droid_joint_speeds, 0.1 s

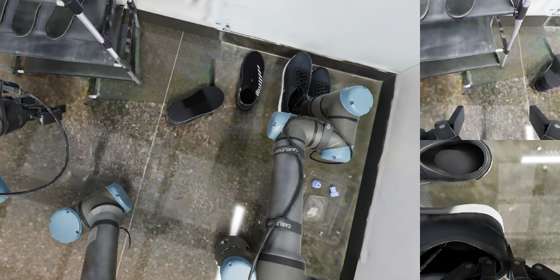R joints -87 -106 -95 -68 104 93, 589 -352 183, -1 21 -98, -100 1 1, 14. L joints -46 -54 -110 -86 72 39, 374 359 422, 47 -2 -88, 1 -100 3, 88. Camera 336 -112 1079, 9 3 -100, 27 -96 0

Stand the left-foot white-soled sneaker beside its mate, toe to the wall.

[-0.03, -0.12, 0.00, 0.10, 0.08, 0.08, 1.00, 0.00, 0.00, 0.00, 0.00, 0.00, 0.00, 0.00]
